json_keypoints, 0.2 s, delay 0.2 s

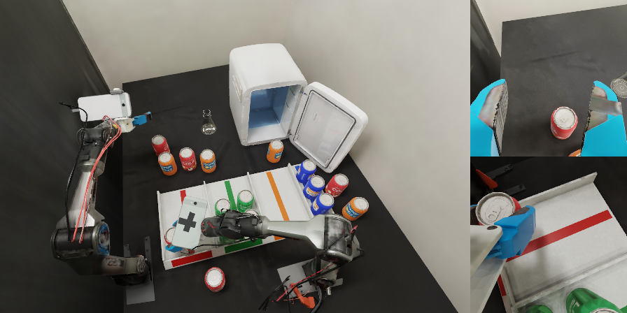R 103 191 110, 15 70 -70, 98 -20 0, 68. L 508 354 301, 82 8 -57, 9 -100 -1, 74. Camera -131 -11 971, 56 -2 -83, -1 -100 2
{"right": {"points": [85.0, 107.3, 194.0, 59.8, 200.4, 110.1, 146.2, 182.4, 110.5]}, "left": {"points": [409.8, 344.6, 368.4, 512.4, 307.5, 299.9, 504.3, 400.9, 301.2]}}

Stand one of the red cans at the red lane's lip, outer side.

{"right": {"points": [78.4, 100.7, 167.1, 44.3, 189.7, 78.7, 142.4, 170.3, 78.0]}, "left": {"points": [409.8, 344.6, 368.4, 512.4, 307.4, 299.9, 504.2, 400.9, 301.2]}}
